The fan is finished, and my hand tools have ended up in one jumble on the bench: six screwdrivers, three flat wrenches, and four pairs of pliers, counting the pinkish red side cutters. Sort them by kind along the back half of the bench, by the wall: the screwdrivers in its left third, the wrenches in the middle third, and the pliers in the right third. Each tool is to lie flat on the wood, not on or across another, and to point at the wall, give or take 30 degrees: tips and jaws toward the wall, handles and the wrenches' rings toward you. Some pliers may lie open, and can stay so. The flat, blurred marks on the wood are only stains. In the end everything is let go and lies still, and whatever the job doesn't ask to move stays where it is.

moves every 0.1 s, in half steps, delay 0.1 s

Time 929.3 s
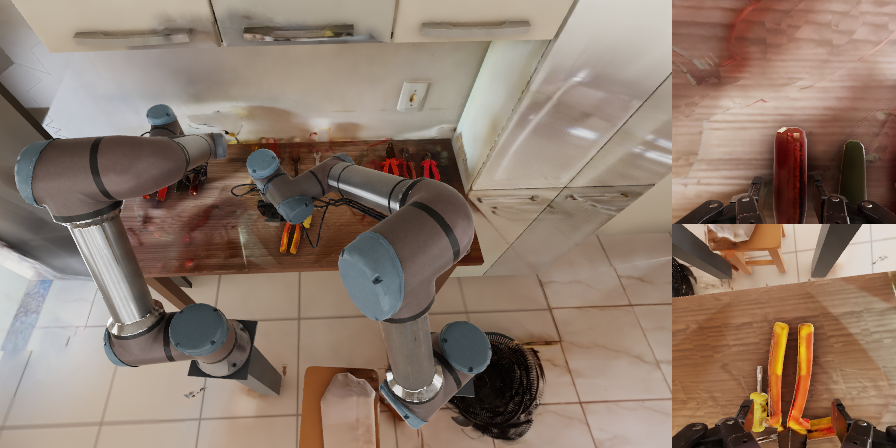C559 R466743403508599511401507508072 L376760455500600499400500497045

R508588508 L517384477503500487500
R508590508 L528358457502500477500
R508578508 L543332435503500466500
R508566506 L553316418503500458500
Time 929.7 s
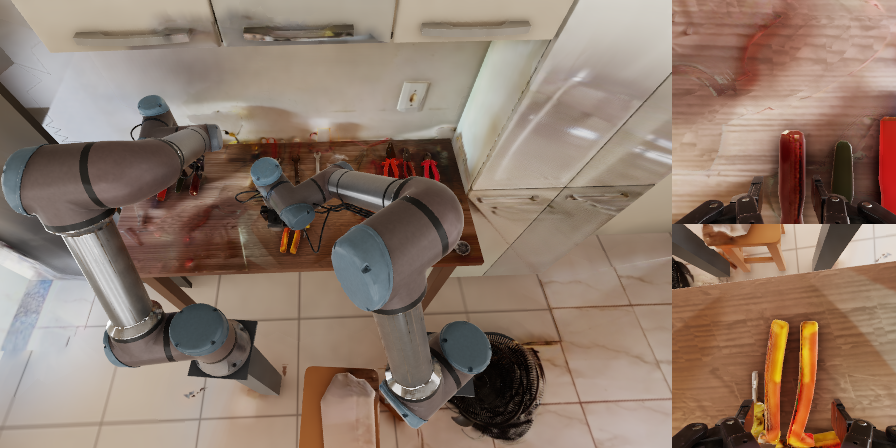C559 R467753404508599511401507508072 L378746452506600500400506497045

R505548505 L556312415503500456500
R505534505 L556314413503500456500
R502522501 L546350430501500465500
R502512499 L534384448501500473500
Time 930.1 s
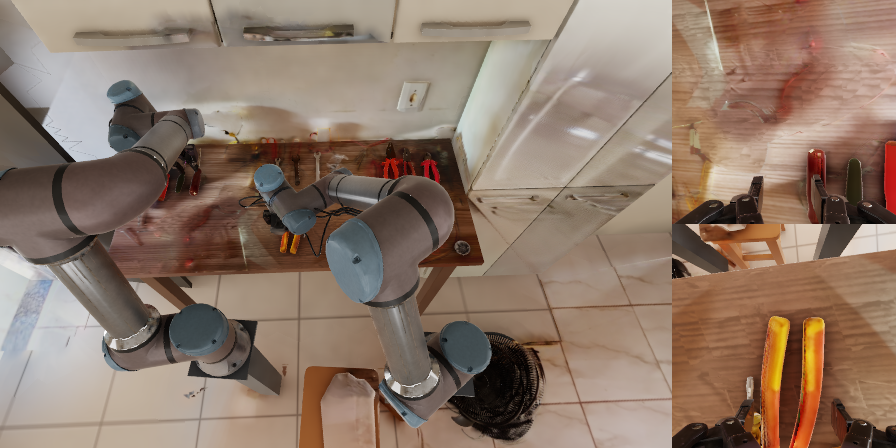C559 R468758405508599511401507508072 L384724442524597501403524497045

R501508498499500498489 L522426467502500483500
R501504498499500498489 L512456482501500489500
R501502498499500498460 L506474490
R501502496500500500460 L503486497
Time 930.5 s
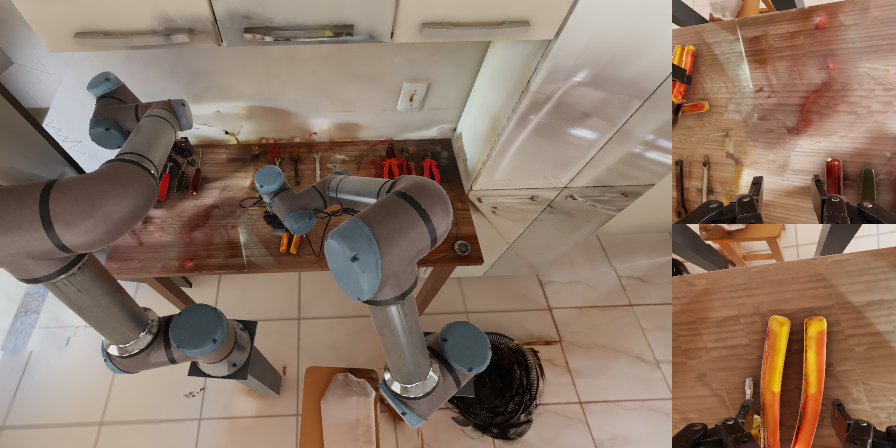C559 R468759405509599510401508508066 L387716438531595501405531497045

R501500498500500500460 L501490498
R499498498500500500460 L502492499
R499496498500500500460 L500494500
R499492498500500500460 L500496500
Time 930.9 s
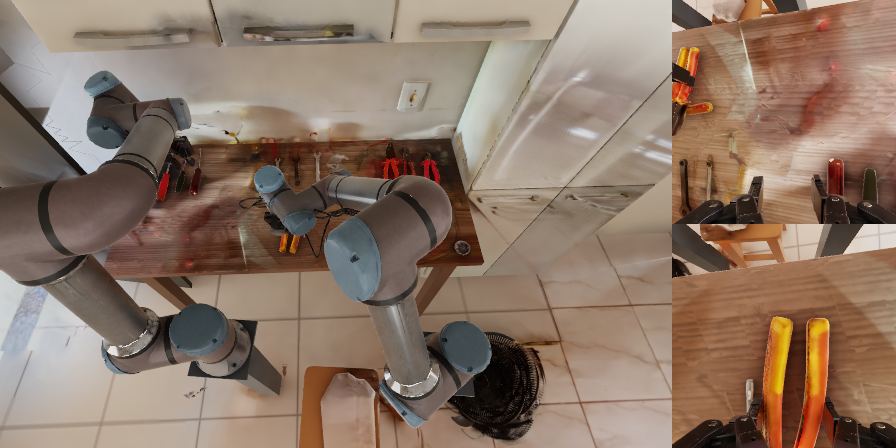C559 R468759404509599511401508508056 L387715438531595501405531497045

R499472498500500500460
R499450498
R504414507
R508384514
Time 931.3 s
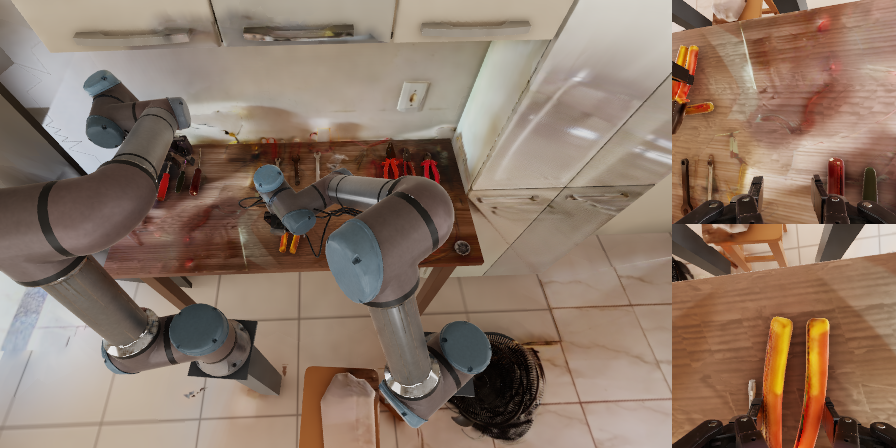C559 R468757404509599510401508508056 L387715438531595501405531497045

R537380552499498502490
R565386588
R593402626497496505490
R615416654495494505490
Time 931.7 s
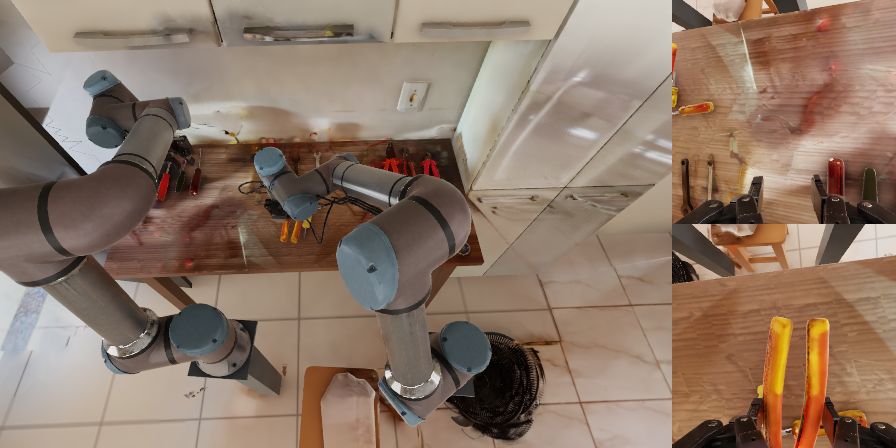C559 R473743411508599510401508507056 L387715438531595501405531497045

R627426667495494505490
R632432672495494505490
R611444644495496503490
R588460615497496503490
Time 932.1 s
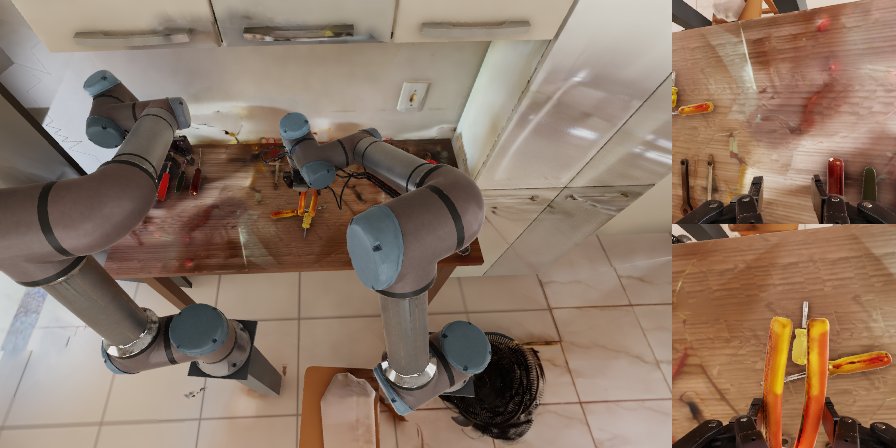C559 R487734430506600508400506505056 L387715438531595501405531497045

R559474575
R535484547
R519492526
R510494514
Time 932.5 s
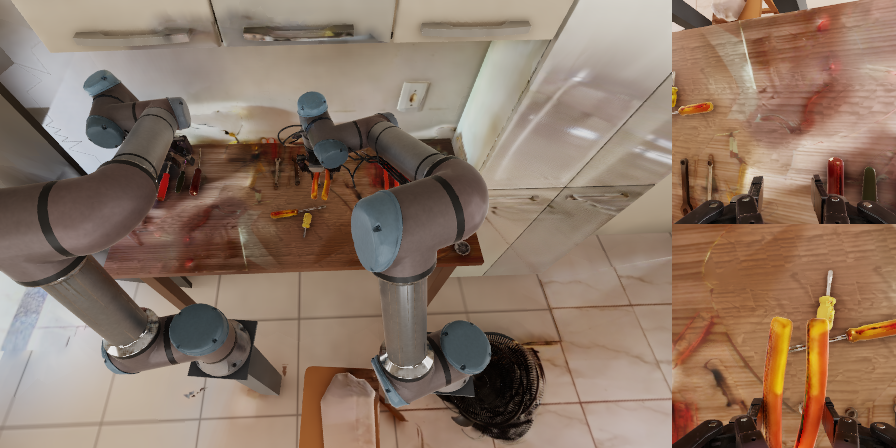C559 R494731439505600507400505504056 L387715438531595501405531497045

R506496507
R503498505
R503498503
hold
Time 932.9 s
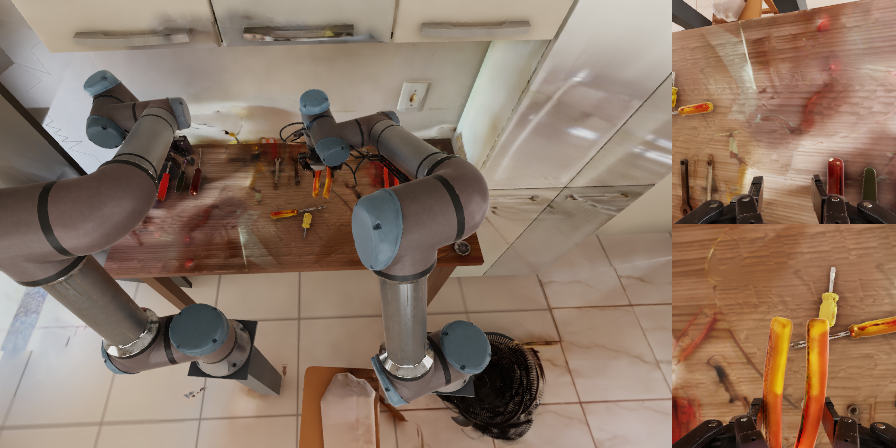C559 R495731439505600507400505504056 L387715438531595501405531497045

hold
hold
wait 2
R507504504 L508502498496492501500
R515508510 L515504496494486502500
